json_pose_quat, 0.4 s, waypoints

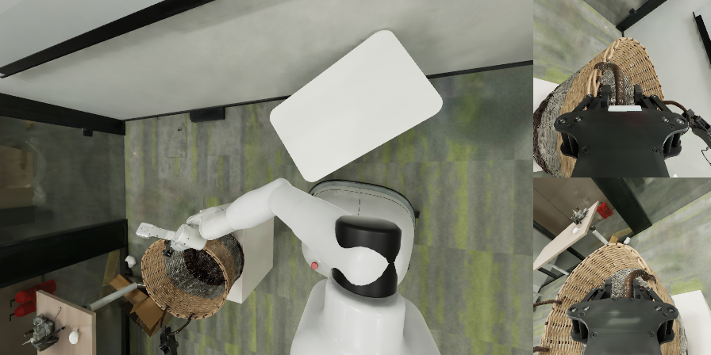R 695 -10 389, 82 40 -41, 9 -80 -60, 29. L 673 326 402, 74 -52 -42, -3 -66 75, 28. Camera 23 -349 1035, 37 4 -93, -93 -5 -37
{"right": {"position": [0.695, -0.010, 0.389], "rotation": [0.299, -0.832, 0.110, -0.454], "gripper": 0.029}, "left": {"position": [0.673, 0.326, 0.402], "rotation": [0.383, 0.829, 0.158, 0.376], "gripper": 0.028}}

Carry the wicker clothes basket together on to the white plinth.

{"right": {"position": [0.694, -0.012, 0.383], "rotation": [0.294, -0.836, 0.113, -0.448], "gripper": 0.032}, "left": {"rotation": [0.382, 0.828, 0.157, 0.379], "gripper": 0.032}}
